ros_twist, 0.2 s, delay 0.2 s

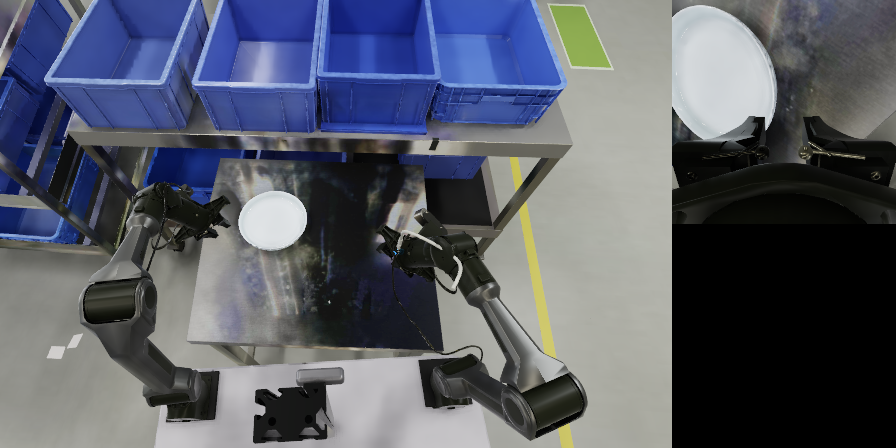R 252 -172 189, 36 36 -86, 52 68 51, 36. L 384 253 115, 18 -32 -93, -48 80 -37, 29. Camera -97 -35 965, 49 -2 -87, -4 -100 0

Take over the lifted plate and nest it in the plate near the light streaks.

right_twist: {linear: {x: 0.000, y: 0.000, z: 0.000}, angular: {x: 0.00, y: 0.00, z: 0.00}}
right_gripper: {position: 0.038}
left_twist: {linear: {x: 0.004, y: 0.000, z: 0.001}, angular: {x: 0.00, y: 0.00, z: 0.00}}
left_gripper: {position: 0.030}
